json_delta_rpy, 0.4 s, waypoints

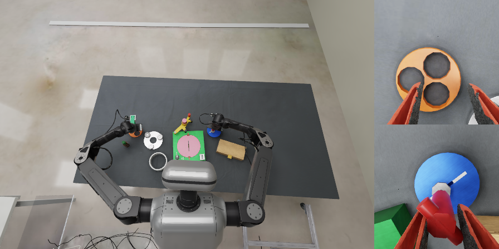R 501 -169 78, 16 -5 -99, -27 -96 1, 30. L 498 389 59, 35 5 -94, 11 -99 -1, 50. Camera 78 5 1225, 37 1 -93, 3 -100 0

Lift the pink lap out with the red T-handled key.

{"right": {"position": {"x": 0.6, "y": 1.3, "z": 0.0}, "rotation": {"roll": 0.3, "pitch": -0.1, "yaw": -0.1}, "grip": 0.00}, "left": {"position": {"x": -0.1, "y": -0.2, "z": 0.0}, "rotation": {"roll": 0.0, "pitch": 0.0, "yaw": -0.1}}}
